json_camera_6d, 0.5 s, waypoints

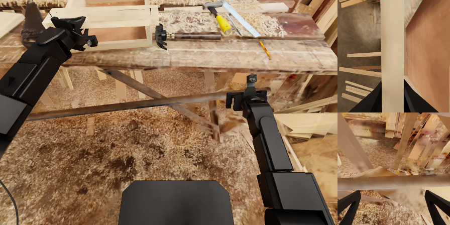R 308 -76 642, 10 -44 89, 99 -5 -14, 99. L -303 -323 538, 30 -81 50, 0 53 85, 24. Base. Camera 412, -1 -49 -87
{"right": {"position": [0.308, -0.076, 0.642], "rotation": [-0.107, -0.895, -0.433, 0.989, -0.050, -0.139], "gripper": 0.099}, "left": {"position": [-0.303, -0.323, 0.538], "rotation": [0.954, 0.257, -0.156, -0.003, 0.527, 0.850], "gripper": 0.024}, "base": [0.000, 0.000, 0.000]}

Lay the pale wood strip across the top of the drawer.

{"right": {"position": [0.308, -0.077, 0.642], "rotation": [-0.107, -0.895, -0.434, 0.989, -0.050, -0.139], "gripper": 0.099}, "left": {"position": [-0.312, -0.325, 0.540], "rotation": [0.954, 0.257, -0.156, -0.003, 0.527, 0.850], "gripper": 0.000}, "base": [0.000, 0.000, 0.000]}
